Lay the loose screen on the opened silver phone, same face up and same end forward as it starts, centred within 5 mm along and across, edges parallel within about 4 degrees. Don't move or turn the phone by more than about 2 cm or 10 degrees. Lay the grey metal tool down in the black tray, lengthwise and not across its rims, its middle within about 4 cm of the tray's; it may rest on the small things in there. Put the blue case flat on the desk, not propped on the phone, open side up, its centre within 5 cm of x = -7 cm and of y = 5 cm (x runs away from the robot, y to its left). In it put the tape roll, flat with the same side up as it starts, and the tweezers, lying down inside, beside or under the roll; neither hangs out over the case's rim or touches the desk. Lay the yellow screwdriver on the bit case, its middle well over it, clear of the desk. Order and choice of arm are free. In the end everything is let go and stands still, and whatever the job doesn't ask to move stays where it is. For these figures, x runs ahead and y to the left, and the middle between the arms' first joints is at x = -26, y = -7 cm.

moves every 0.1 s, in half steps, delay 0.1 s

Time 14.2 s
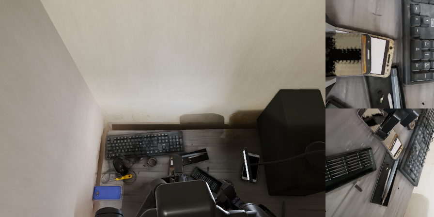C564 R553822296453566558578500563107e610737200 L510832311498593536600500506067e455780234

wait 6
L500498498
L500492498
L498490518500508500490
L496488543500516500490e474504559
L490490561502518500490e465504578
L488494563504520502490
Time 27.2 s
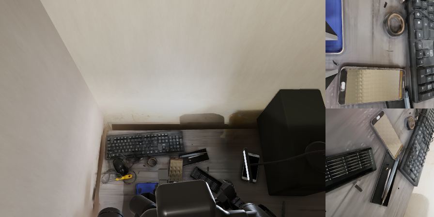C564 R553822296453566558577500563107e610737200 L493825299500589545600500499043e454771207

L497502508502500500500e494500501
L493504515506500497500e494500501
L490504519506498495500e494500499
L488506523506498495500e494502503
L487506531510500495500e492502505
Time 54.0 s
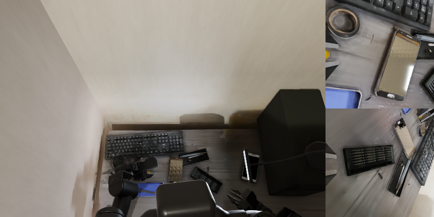C564 R573820287446567552569500572016e629716213 L477829316546588513526500404019e435777227

L539472508
L526480503
L514490501
L508496501e493500507
L504498500e491498507
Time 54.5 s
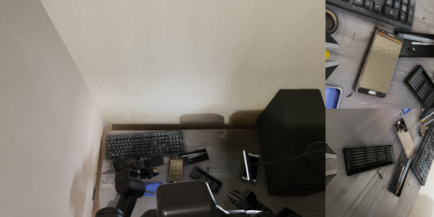C564 R573820287446567552569500572016e629716213 L484825317546588513526500403019e435777230

hold
hold
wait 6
L514500499500504500490
L528500495500508500490
L559502486498516498490
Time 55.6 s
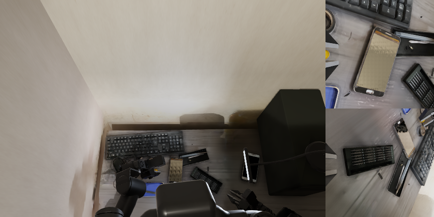C564 R573820287446567552569500572016e629716213 L486824317546588512524501403019e435777232

L586502480498524498490
L606500476500530500490e516508543
L612500475500530500490e517506553
L612500475500532500490
L614500475500532500490
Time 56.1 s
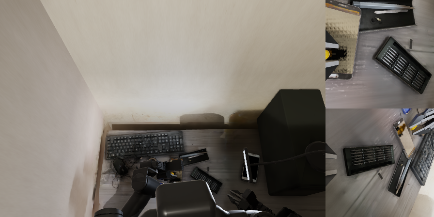C564 R573820287446567552569500572016e629716213 L509825312548588501502500400019e439779240

L614500475500532500490
L614500475500532498490e544500564
L612500475500530500490e545494570
L611500479500530502490
L608500477500530500490
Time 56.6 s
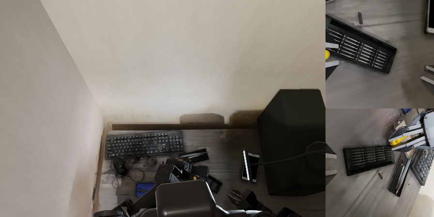C564 R573820287446567552569500572016e629716213 L537825306547587488475500403019e451779254

L600500478500528500490
L569502485500520500490e527478568
L542500496502514502490
L514502501502506502490
L504500502
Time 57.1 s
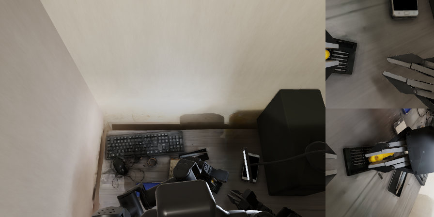C564 R573820287446567552569500572016e629716213 L556825302545587479458500409019e460775268

hold
hold
L506504497
L510508495
L512514495
L512518495
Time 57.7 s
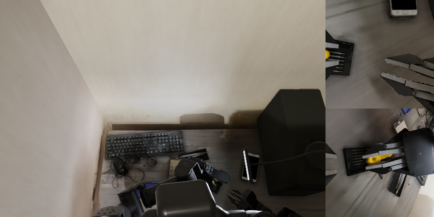C564 R573820287446567552569500572016e629716213 L557826301545587479458500409019e460774270

L506516497
L502510500e498492520
L502504500500500502514e498492516
L496502504502500504513
L498500500500500502510
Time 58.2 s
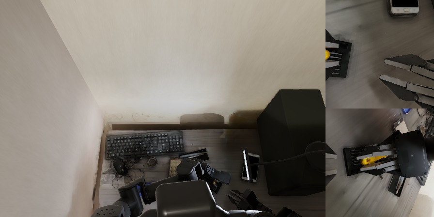C564 R573820287446567552569500572016e629716213 L558829301544587480458500409024e460773274

hold
hold
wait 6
L500490500
L500480500
L484468506502494498500
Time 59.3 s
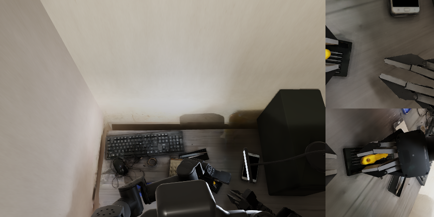C564 R573820287446567552569500572016e629716213 L558827300544587479458500409030e459773274

L469462509502488498500
L426478519502474498508e430510485
L394492526502462496508e406514463
L376504530502454498512
L382502528502454496508
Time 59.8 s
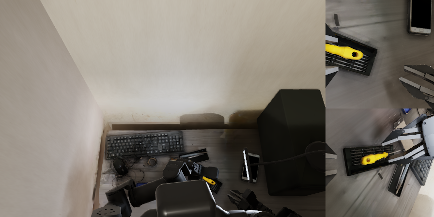C564 R573820287446567552569500572016e629716213 L542822306549587492479502402038e446775269

L390502525502452496510
L396504524502448496507
L409502519501444494507
L415504516499440494500
L425504513499436494505
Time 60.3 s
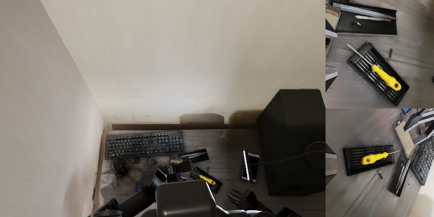C564 R573820287446567552569500572016e629716213 L516822313550585518525505403051e434777249

L433504513502434496500
L436504508501434494506
L436504508501434494500
L435506508499432494505
L436504508499432494500
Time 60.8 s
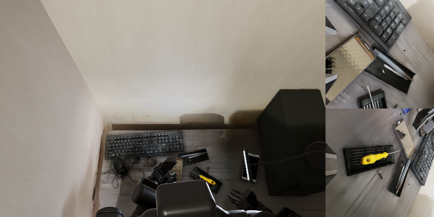C564 R573820287446567552569500572016e629716213 L499822318534582546575506434058e446778224

L436504508501432494505
L436506508501434494500
L435504510501436494506
L431502515502438496500
L447502509502454498500
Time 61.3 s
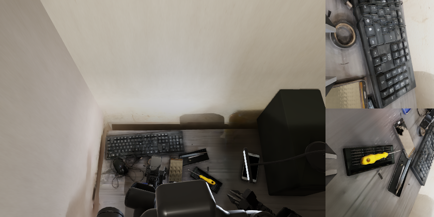C564 R573820287446567552569500572016e629716213 L484822322507579561599501488065e459774213

L464504503500470500500
L486504499500486500500
L494504501
L498502498
hold
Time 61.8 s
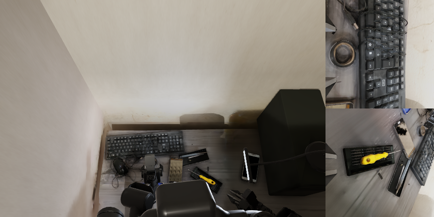C564 R573820287446567552569500572016e629716213 L478822323496579562600500507067e458774213

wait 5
L499506510
L500512520
L499520536
L501526548e475520553
L500524540e468516545
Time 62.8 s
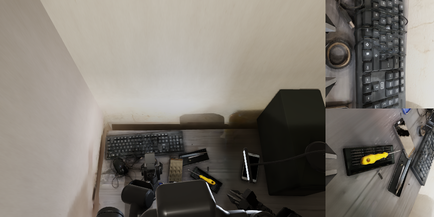C564 R573820287446567552569500572016e629716213 L478825328496579561600500507067e457776217

L495522529
L502522516
L503520510
L501516506e466504517
L501512506e458504520
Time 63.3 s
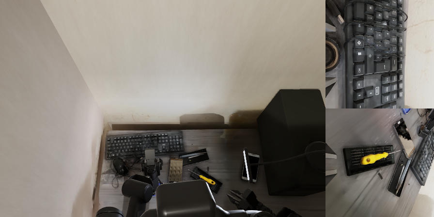C564 R573820287446567552569500572016e629716213 L477831333496579561600500507067e452778223

L499506506500502502473
L504502502500502500473
L502500500500502500481
L502500500500500500490
L502502500500500500490
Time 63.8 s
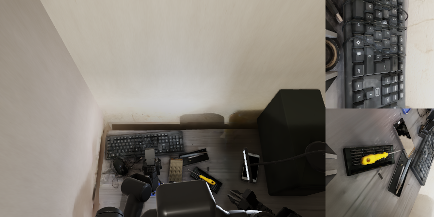C564 R573820287446567552569500572016e629716213 L477832334495579561600501507050e447778225

L502502500500500498491
hold
hold
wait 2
L500492500
L500482500
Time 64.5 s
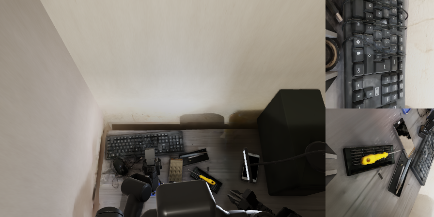C564 R573820287446567552569500572016e629716213 L477832334496579561600500507050e447778225

L502470478
L504464455e467488469
L508480413e449474435
L507492389
L514502372
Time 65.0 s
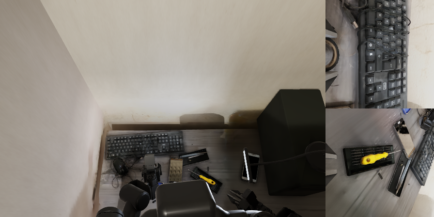C564 R573820287446567552569500572016e629716213 L478826322496578562600500507050e442775217

L512500378
L509500411
L506500439
L501496474
L501498492
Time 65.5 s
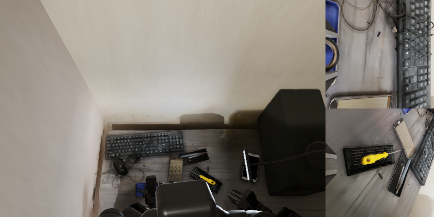C564 R573820287446567552569500572016e629716213 L480827300496579561600500507050e435764199

L500496502
L500496502
L500496502
L500496502
L500498502
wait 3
L498506500
L496512500
L498518498
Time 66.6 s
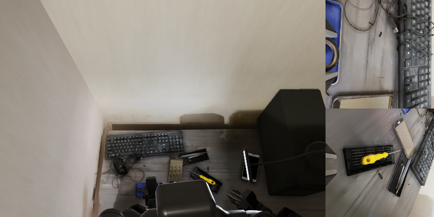C564 R573820287446567552569500572016e629716213 L480827299496579561600500507050e435764198

L498520498
L500516498
L502512500
L502506500500502500514e491504509
L502502500500500500510e491502507
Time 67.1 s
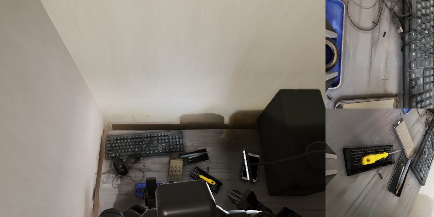C564 R573820287446567552569500572016e629716213 L479830299496579561600500507051e434764199

L500502500498500500507
hold
hold
hold
hold
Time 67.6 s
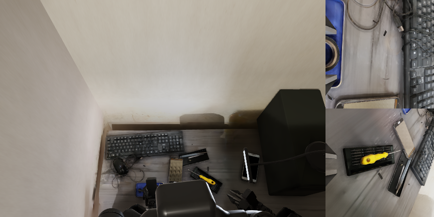C564 R573820287446567552569500572016e629716213 L479831299496579561600500506059e433764200

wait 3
L500486500
L500472500
L499456508
L500448516
L498456518
L498470516
